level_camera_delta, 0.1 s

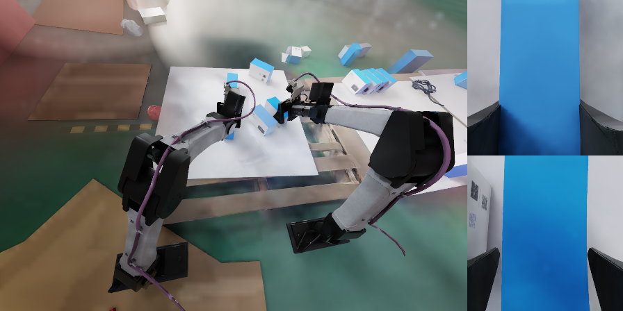R 275 506 471, -49 57 66, 80 0 60, 87. L 13 512 419, 4 60 80, 100 1 -5, 55. Camera 557, 7 91 41, 100 -7 0

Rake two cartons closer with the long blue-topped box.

R500500500500500500497 L500500500500500500465
